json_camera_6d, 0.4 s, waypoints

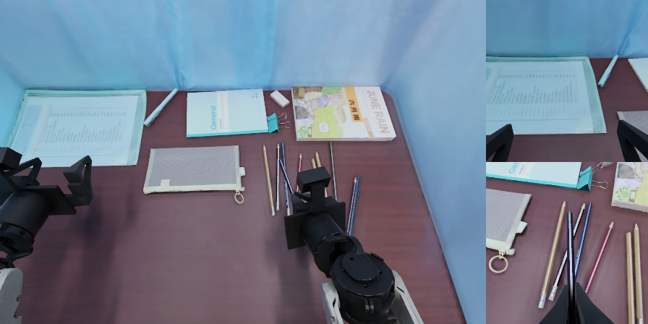R 103 71 491, -19 -40 90, 97 -23 10, 6. L -327 2 454, -3 -68 73, 100 -1 3, 89. Camera 553, 0 -43 -90
{"right": {"position": [0.103, 0.071, 0.491], "rotation": [-0.163, -0.889, -0.428, 0.968, -0.227, 0.104], "gripper": 0.006}, "left": {"position": [-0.327, 0.002, 0.454], "rotation": [0.007, -0.734, -0.679, 1.000, -0.015, 0.026], "gripper": 0.089}}

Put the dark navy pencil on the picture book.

{"right": {"position": [0.210, -0.043, 0.546], "rotation": [0.089, -0.903, -0.419, 0.991, 0.124, -0.056], "gripper": 0.000}, "left": {"position": [-0.327, 0.002, 0.454], "rotation": [0.007, -0.734, -0.679, 1.000, -0.015, 0.026], "gripper": 0.089}}
